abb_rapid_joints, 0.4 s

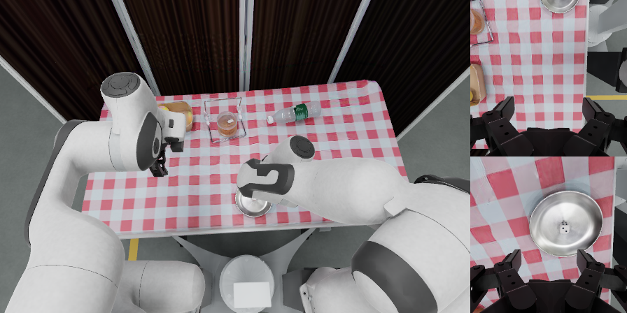R joints 17 -3 19 -159 48 164 45, 338 -21 106, 5 28 -96, -99 17 0, 71. L joints 1 -42 1 -153 0 112 45, 331 253 326, 1 -1 -100, -100 -2 -1, 85. Camera -3 44 1066, 42 2 -91, 2 -100 -1
T_ROB_R: MoveAbsJ [17.4,-2.8,18.7,-159.4,47.8,163.6,45.5], vmax, fine, tool0;
T_ROB_R: g_MoveTo 70.6;
T_ROB_L: MoveAbsJ [0.6,-41.8,0.7,-153.0,-0.4,112.3,44.6], vmax, fine, tool0;
T_ROB_L: g_MoveTo 84.9;

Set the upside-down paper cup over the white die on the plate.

T_ROB_R: MoveAbsJ [9.3,-5.1,15.4,-156.5,29.1,155.9,54.2], vmax, fine, tool0;
T_ROB_R: g_MoveTo 78.1;
